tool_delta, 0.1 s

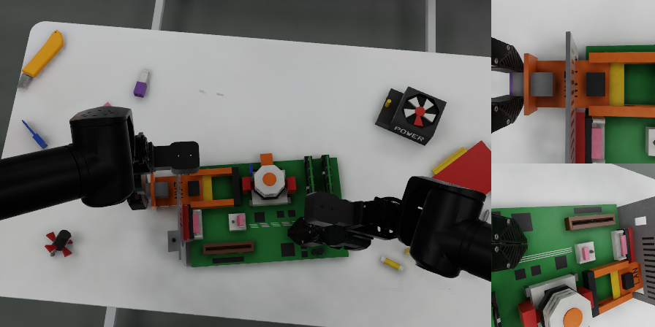R 98 1128 224, -57 82 5, 10 0 100, 0. L -203 1124 305, -1 100 0, 7 0 -100, 28. Camera 1158, 0 95 31, 100 0 0

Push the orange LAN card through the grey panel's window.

R485490505501497501500 L510500500500500500488
